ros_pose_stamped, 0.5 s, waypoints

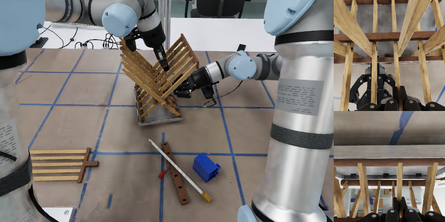R 540 -18 87, -18 90 -39, -98 -20 -1, 7. L 580 -10 181, 7 -30 -95, 98 20 1, 7. Camera -88 -10 630, 70 -1 -72, 0 -100 1
right_pose: {position: {x: 0.5403, y: -0.0178, z: 0.0866}, orientation: {x: -0.648, y: 0.523, z: 0.426, w: 0.354}}
right_gripper: {position: 0.0067}
left_pose: {position: {x: 0.5801, y: -0.0096, z: 0.1812}, orientation: {x: 0.626, y: 0.763, z: -0.096, w: 0.127}}
left_gripper: {position: 0.0066}

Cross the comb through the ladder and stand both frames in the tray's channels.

right_pose: {position: {x: 0.5409, y: -0.0175, z: 0.0845}, orientation: {x: -0.652, y: 0.525, z: 0.419, w: 0.351}}
right_gripper: {position: 0.0001}
left_pose: {position: {x: 0.5807, y: -0.0107, z: 0.1781}, orientation: {x: 0.629, y: 0.762, z: -0.092, w: 0.125}}
left_gripper: {position: 0.0002}
